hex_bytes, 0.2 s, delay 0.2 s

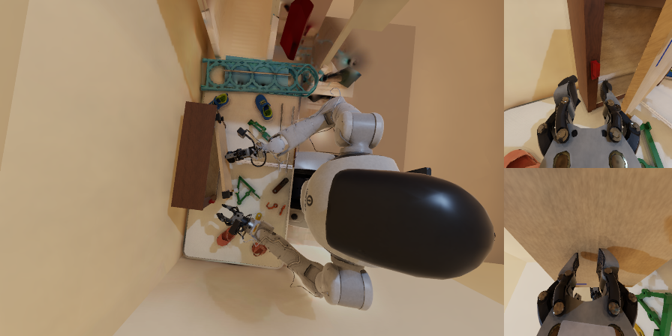R -122 972 94, -98 1 -19, 1 100 0, 33. L -155 998 -169, -87 -10 49, 49 -1 87, 40. Camera 1189, 0 100 4, 100 0 0

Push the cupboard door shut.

80D7FE8767F8872809B91800800800800800800AB2
